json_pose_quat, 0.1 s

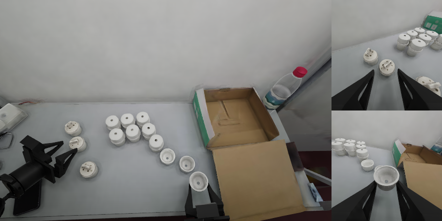R 353 -212 69, 95 1 -31, 6 -99 16, 46. L 480 194 54, 79 -41 -46, -46 -89 0, 57. Camera 291 -103 565, 54 -4 -84, -3 -100 3
{"right": {"position": [0.353, -0.212, 0.069], "rotation": [0.046, 0.805, 0.070, 0.587], "gripper": 0.046}, "left": {"position": [0.480, 0.194, 0.054], "rotation": [0.125, 0.829, -0.202, 0.506], "gripper": 0.057}}

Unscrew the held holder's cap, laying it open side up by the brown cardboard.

{"right": {"position": [0.358, -0.215, 0.056], "rotation": [0.040, 0.818, 0.042, 0.572], "gripper": 0.002}, "left": {"position": [0.478, 0.183, 0.088], "rotation": [0.125, 0.833, -0.190, 0.504], "gripper": 0.058}}
